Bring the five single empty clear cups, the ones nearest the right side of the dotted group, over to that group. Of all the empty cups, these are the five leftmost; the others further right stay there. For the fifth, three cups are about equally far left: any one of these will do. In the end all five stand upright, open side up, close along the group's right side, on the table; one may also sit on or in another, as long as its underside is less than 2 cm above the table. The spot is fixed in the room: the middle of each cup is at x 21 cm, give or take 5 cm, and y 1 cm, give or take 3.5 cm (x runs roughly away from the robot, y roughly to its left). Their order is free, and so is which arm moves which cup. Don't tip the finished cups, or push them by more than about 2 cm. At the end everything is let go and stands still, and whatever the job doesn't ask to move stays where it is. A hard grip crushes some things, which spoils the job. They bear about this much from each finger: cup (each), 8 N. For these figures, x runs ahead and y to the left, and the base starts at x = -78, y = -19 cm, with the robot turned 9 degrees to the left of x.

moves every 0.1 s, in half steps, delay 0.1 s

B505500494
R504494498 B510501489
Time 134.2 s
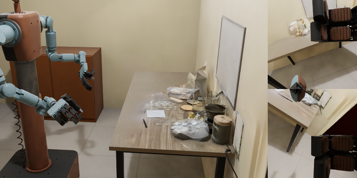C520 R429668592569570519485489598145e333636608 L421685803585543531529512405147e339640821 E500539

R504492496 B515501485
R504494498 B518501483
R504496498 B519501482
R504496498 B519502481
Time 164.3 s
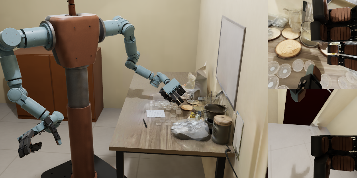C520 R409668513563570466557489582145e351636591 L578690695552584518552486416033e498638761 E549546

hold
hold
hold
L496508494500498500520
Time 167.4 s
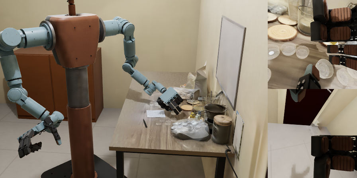C520 R409668513563570466557489582145e351636591 L574701687550584521560485421036e493641751 E549546

L505466542
L505468546
L503472542
L501484524
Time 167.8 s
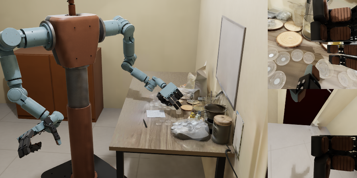C520 R409668513563570466557489582145e351636591 L574694695549584521560485421036e491640757 E549546

L502496506
L500500500
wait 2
L500508508502504500500
L500514514502508500500
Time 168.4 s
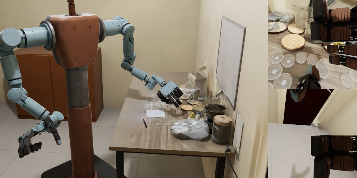C520 R409668513563570466557489582145e351636591 L575695698550584522559486421036e491639759 E549546

L502516514500508500500
L504518514500506500500
L502518512500506500500
L502518510500508500500
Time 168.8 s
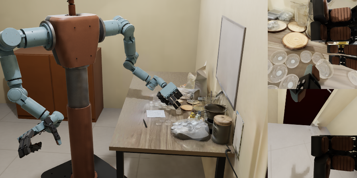C520 R409668513563570466557489582145e351636591 L574699701551584520554486417036e496639759 E549546

L502520506
L502522502
L500522498
L500520498
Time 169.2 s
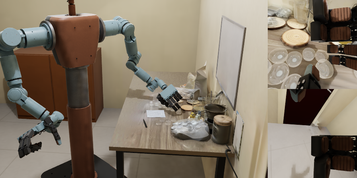C520 R409668513563570466557489582145e351636591 L575704702551584519553486416036e500638758 E549546

L500514500
L500508500
L500502500500500500515
L500500500500500500515
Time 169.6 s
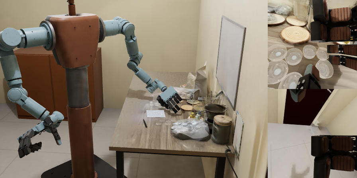C520 R409668513563570466557489582145e351636591 L575706702551584519553486416039e502638756 E549546

L500500500500500500506
hold
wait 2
L500492500
L500484498
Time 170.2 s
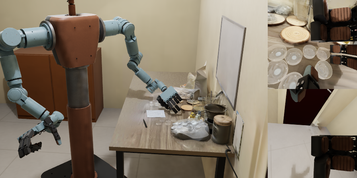C520 R409668513563570466557489582145e351636591 L575705701552584517552486416047e501638756 E549546

L500480498
L500482502
L492478482500500500506
L483470462500498500506
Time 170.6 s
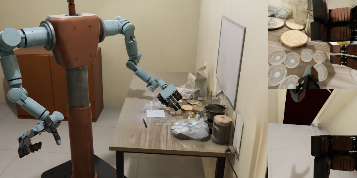C520 R409668513563570466557489582145e351636591 L575700699552584518552486416049e498639758 E549546

L477462449
L475458441500498500500
L475454437500496500500
L473454437
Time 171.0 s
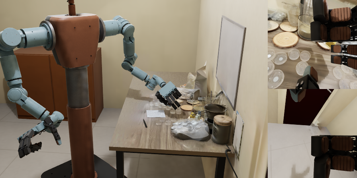C520 R409668513563570466557489582145e351636591 L570691687551584519555486417051e490640758 E549546

L477460447498498498500
L483468458
L493484478
L498496496
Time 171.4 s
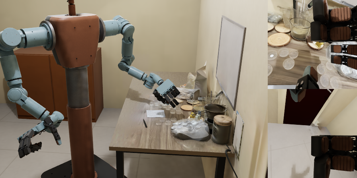C520 R409668513563570466557489582145e351636591 L566685678551584519555485418051e485640756 E549546

hold
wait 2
L500508494
L498516488
L496518486
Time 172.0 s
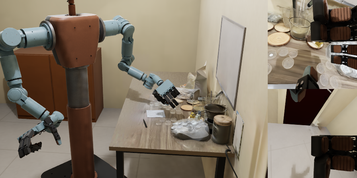C520 R409668513563570466557489582145e351636591 L566686678551584520555486418051e485640755 E549546

L496518484
L498518484
L498518484
L496518486
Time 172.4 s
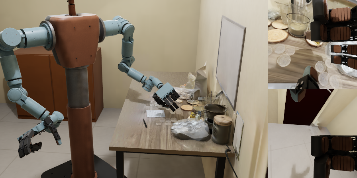C520 R409668513563570466557489582145e351636591 L566691675551584520556486418051e485641751 E549546

L496518486500498502500
L496520486
L498520488
L498520488
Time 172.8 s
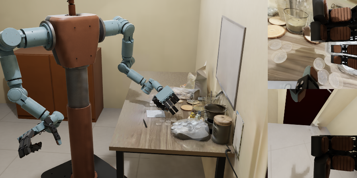C520 R409668513563570466557489582145e351636591 L565696672550584521557487419051e486641747 E549546

L498520488
L498520490
L498520492
L498522494
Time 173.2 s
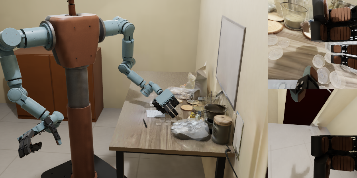C520 R409668513563570466557489582145e351636591 L565700670550584521557487419051e487641743 E549546

L498522496
L500524498
L500524498
L500514500
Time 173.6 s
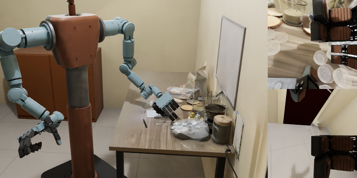C520 R409668513563570466557489582145e351636591 L564706670550584521556487419051e489641740 E549546

L500506500
L494504496
L490500492
L490500492
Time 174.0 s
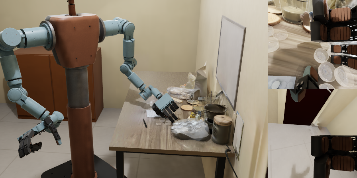C520 R409668513563570466557489582145e351636591 L563706669550584520556486419051e489641739 E549546

L492500494
L496500498500500500482
L498500500500500500482
hold
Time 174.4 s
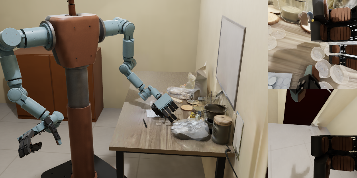C520 R409668513563570466557489582145e351636591 L563706668550584520556486419039e488641738 E549546

hold
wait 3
L500488500
L500478500
L502474500
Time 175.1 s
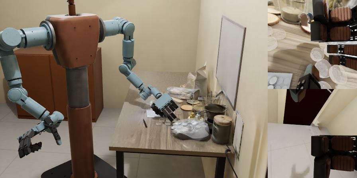C520 R409668513563570466557489582145e351636591 L563704668550584520556486419036e487641740 E549546

L500474500
L501470522
L503468544
L505464562502502498500
